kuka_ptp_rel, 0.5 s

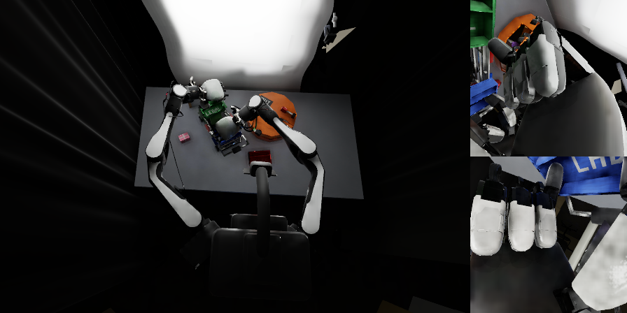R joints -13 -109 116 -113 81 -5, 434 104 130, -7 -5 -100, 53 -85 0, 62, tips 29 119 76, 32 32 83, 25 75 10, 40 75 -2, 55 74 -17. L joints 10 -78 116 108 -54 -18, 579 186 159, -33 -23 -91, 53 -85 2, 34, tips 34 -103 70, 35 -43 73, 16 -73 11, 30 -72 -4, 44 -72 -18. Camera -34 59 1192, 31 0 -95, 5 -100 2

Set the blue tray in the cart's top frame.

R: PTP_REL {A1 -0.01, A2 0.19, A3 0.09, A4 0.04, A5 0.14, A6 0.12}
R: GRIP(78.1)
L: GRIP(32.2)
